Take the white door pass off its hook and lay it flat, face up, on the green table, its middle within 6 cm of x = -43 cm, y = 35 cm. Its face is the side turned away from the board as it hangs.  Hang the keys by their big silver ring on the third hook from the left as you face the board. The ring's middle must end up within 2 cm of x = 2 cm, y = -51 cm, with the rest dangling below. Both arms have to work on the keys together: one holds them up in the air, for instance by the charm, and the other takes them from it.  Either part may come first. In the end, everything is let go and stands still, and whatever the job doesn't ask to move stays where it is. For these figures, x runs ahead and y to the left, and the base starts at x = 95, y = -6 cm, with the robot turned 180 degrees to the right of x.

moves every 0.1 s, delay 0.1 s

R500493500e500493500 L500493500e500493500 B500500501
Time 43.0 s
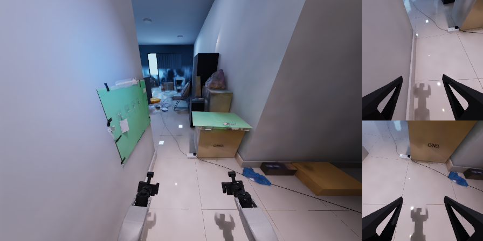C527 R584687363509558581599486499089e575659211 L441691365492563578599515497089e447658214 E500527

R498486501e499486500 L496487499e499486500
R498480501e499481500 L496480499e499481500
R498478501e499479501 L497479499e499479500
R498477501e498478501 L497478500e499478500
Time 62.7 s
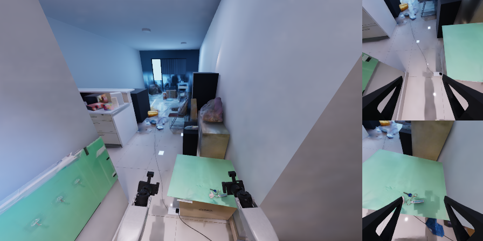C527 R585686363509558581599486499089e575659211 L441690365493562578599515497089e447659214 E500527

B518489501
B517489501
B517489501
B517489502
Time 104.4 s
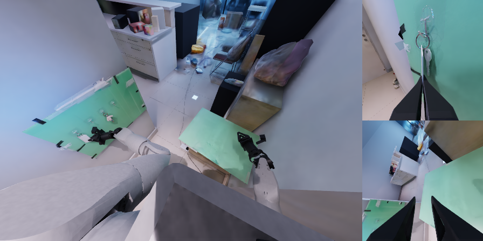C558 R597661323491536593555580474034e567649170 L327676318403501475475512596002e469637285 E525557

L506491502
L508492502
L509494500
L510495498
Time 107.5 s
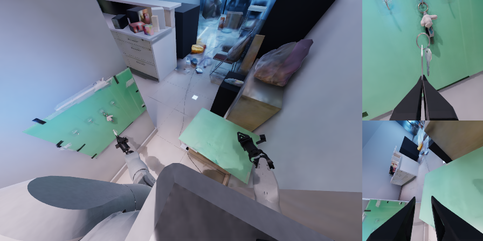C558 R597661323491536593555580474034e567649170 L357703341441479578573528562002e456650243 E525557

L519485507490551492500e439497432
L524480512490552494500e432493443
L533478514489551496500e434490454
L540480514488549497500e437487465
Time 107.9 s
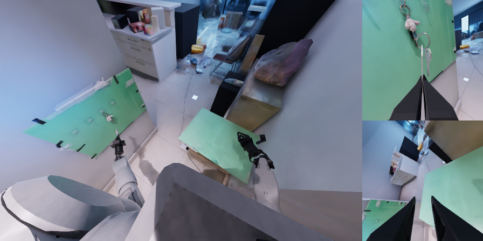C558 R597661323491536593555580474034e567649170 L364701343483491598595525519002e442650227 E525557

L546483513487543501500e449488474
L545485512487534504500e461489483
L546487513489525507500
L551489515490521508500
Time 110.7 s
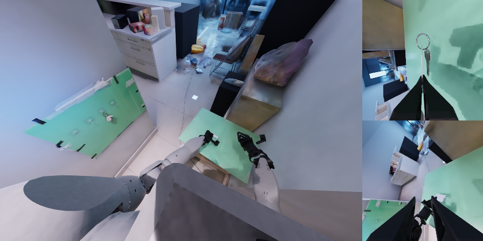C558 R597661323491536593555580474034e567649170 L577723346563558551463581454002e466649252 E525557

L542509496508508503500e531488523
L529506499505505502500e522489520
L511501504503502501500
L500502505
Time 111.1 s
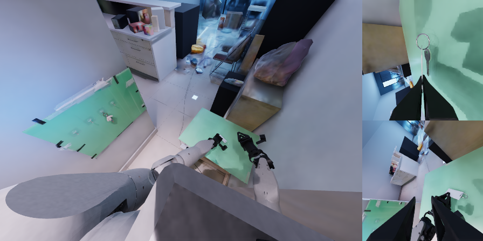C558 R597661323491536593555580474034e567649170 L591725344567555550457584466002e476646258 E525557

L498500503
L498500501
L498500501
L498500501
L498500501
L498500500
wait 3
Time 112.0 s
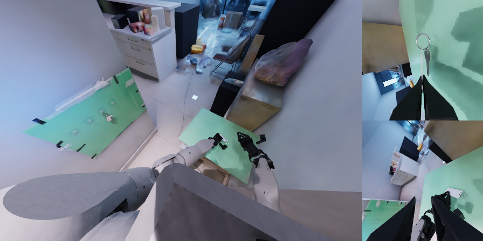C558 R597661323491536593555580474034e567649170 L591725345567555551457584466002e477645259 E525557

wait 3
L500501500
L500504500
L500506500
L502504500
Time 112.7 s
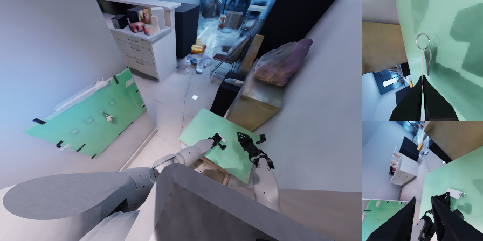C558 R597661323491536593555580474034e567649170 L589728345566556551456583465002e477645259 E525557

L505499500500500499521
L507495499500500499521
L506495498500500499514
L505495498
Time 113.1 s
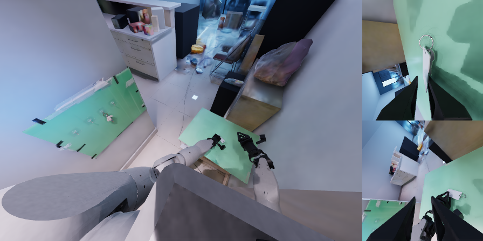C558 R597661323491536593555580474034e567649170 L589729345565556551456583465021e478645260 E525557

L504496498
L504497498
L502497497
L499497496
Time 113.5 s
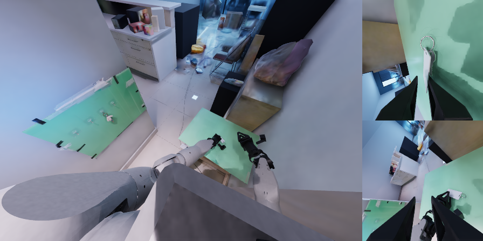C558 R597661323491536593555580474034e567649170 L589728345566556551457583465021e477645260 E525557

L493497493e484502500
L487498492e478504498
L479503491
L477504493
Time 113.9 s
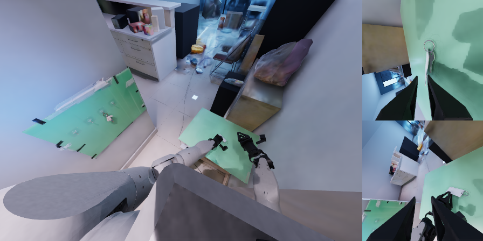C558 R597661323491536593555580474034e567649170 L590725342568554550459584465021e474646259 E525557

L476496489
L478485487
L476474485
L473472484
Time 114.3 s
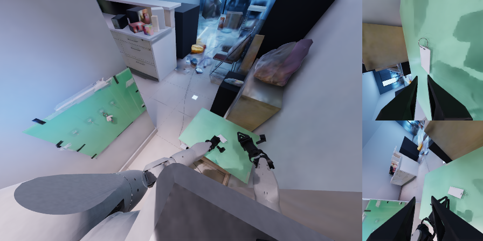C558 R597661323491536593555580474034e567649170 L582720337567555550458584464021e462649254 E525557

L474474486
L477479489
L484485493
L488490496
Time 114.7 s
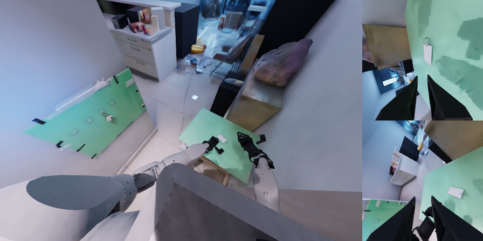C558 R597661323491536593555580474034e567649170 L576711332567555550458584465021e451650250 E525557

L492495498
L494499500
L495501501
L496501502
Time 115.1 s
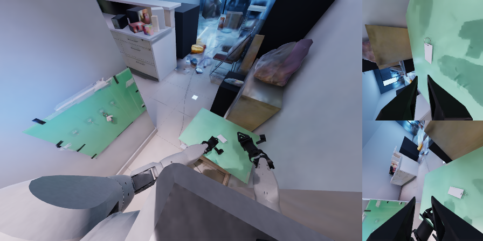C558 R597661323491536593555580474034e567649170 L574709331567555550458584465021e448650248 E525557

L496501502
L496501502
L496501501
L497500500
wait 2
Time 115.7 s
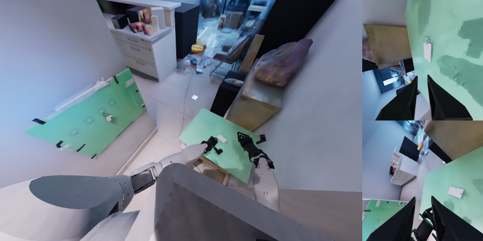C558 R597661323491536593555580474034e567649170 L573710331566555551458583465021e448650248 E525557

L501498500
L501498500
L501498501
L501498500
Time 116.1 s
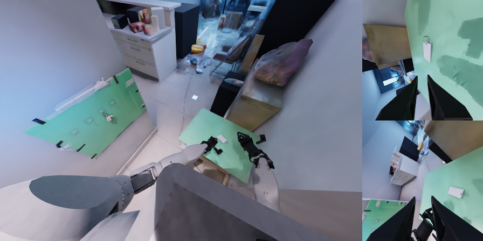C558 R597661323491536593555580474034e567649170 L573710331566555551458583465021e448650248 E525557

L501498500
hold
hold
hold
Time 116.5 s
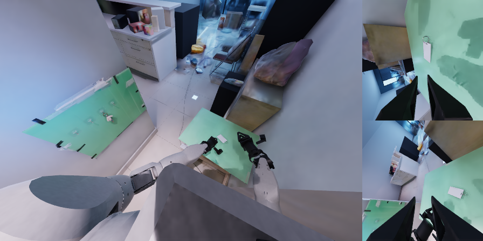C558 R597661323491536593555580474034e567649170 L573710331566555551458583465021e448650248 E525557

hold
hold
hold
hold
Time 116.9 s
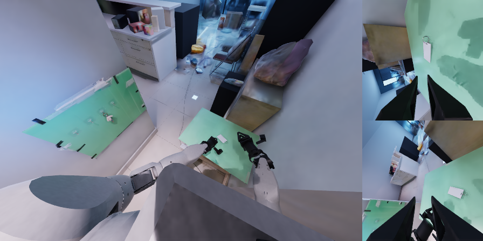C558 R597661323491536593555580474034e567649170 L573710331566555551458583465021e448650248 E525557

done
